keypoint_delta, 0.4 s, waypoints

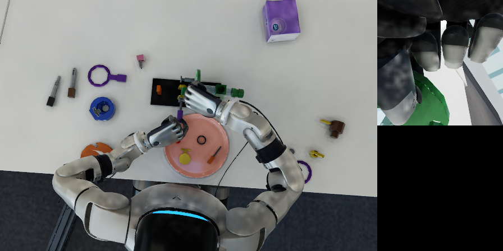R 23 769 192, 1 67 74, 99 7 -8, 9, tips -9 -87 121, -11 -108 121, -1 -82 78, 13 -84 73, 29 -88 66. L -31 864 121, 43 72 54, 87 -48 -5, 15, tips 22 77 131, 19 104 130, 20 80 83, 32 82 74, 44 86 63. Camera 899, 0 99 12, 100 0 0

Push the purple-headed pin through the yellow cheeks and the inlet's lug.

R500500500509501499491499501t500500500i500501500r500500500 L500504494490510495515496494t500500500i500500500
